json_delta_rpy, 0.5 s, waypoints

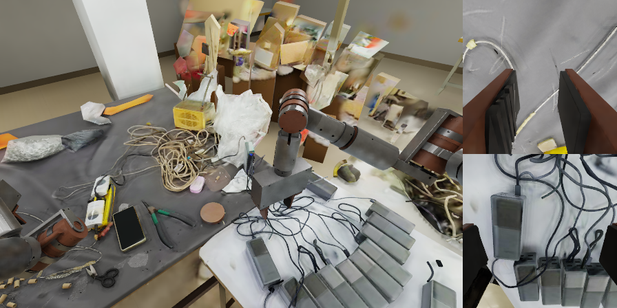R 520 -125 178, -1 0 -100, 44 -90 0, 72. L 540 670 83, 8 -1 -100, 99 11 8, 24. Base. Camera 152 0 691, 76 -1 -65, -2 -100 -1

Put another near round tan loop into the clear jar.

{"right": {"position": {"x": -0.1, "y": 0.3, "z": 0.2}, "rotation": {"roll": 0.0, "pitch": 0.0, "yaw": 0.1}}, "left": {"position": {"x": -107.2, "y": 49.1, "z": -40.2}, "rotation": {"roll": 0.7, "pitch": 4.2, "yaw": 22.4}, "grip": 0.34}, "base": {"forward": 0.0, "left": 0.0, "turn_left": 0.1}}
